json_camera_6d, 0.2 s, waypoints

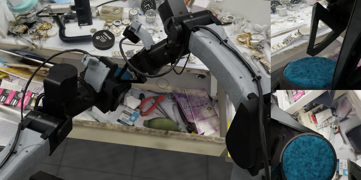R -21 -46 700, -78 38 49, 35 -39 85, 80. L -47 -27 706, 65 -39 65, 73 57 -39, 68. Camera 779, 1 -57 -82
{"right": {"position": [-0.021, -0.046, 0.700], "rotation": [-0.516, -0.838, -0.176, 0.348, -0.393, 0.851], "gripper": 0.080}, "left": {"position": [-0.047, -0.027, 0.706], "rotation": [0.214, -0.726, -0.653, 0.726, 0.566, -0.391], "gripper": 0.068}}

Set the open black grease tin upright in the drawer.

{"right": {"position": [-0.027, -0.048, 0.697], "rotation": [-0.505, -0.839, -0.200, 0.318, -0.397, 0.861], "gripper": 0.079}, "left": {"position": [-0.047, -0.027, 0.706], "rotation": [0.214, -0.726, -0.653, 0.724, 0.567, -0.393], "gripper": 0.057}}
